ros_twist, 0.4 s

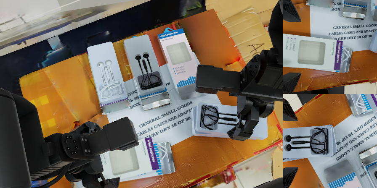R 280 -209 85, -1 1 -100, 91 -42 -1, 93. L 259 102 79, 3 -31 -95, -100 -7 -1, 102. Camera 164 54 698, 34 -10 -94, -28 -96 0

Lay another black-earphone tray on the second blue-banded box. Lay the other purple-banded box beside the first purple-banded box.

right_twist: {linear: {x: -0.026, y: -0.006, z: 0.005}, angular: {x: -0.01, y: 0.01, z: 0.04}}
right_gripper: {position: 0.095}
left_twist: {linear: {x: -0.011, y: -0.010, z: -0.009}, angular: {x: 0.01, y: 0.02, z: -0.16}}
left_gripper: {position: 0.102}
